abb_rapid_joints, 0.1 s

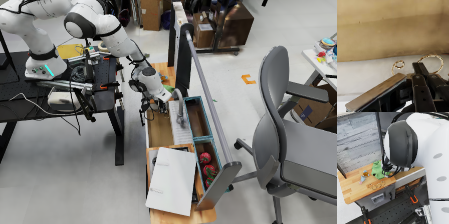R joints -19 72 2 -91 3 177 -20, 632 -195 146, 23 -4 -97, 4 100 -3, 3. Camera 585 -971 1160, 5 61 -79, 100 -8 0
MoveAbsJ [-19.2,72.0,2.1,-91.1,3.4,177.1,-20.0], vmax, fine, tool0;
g_MoveTo 3.3;

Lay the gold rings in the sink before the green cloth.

MoveAbsJ [-21.2,60.3,3.3,-105.8,2.8,178.9,-21.5], vmax, fine, tool0;
g_MoveTo 0.0;
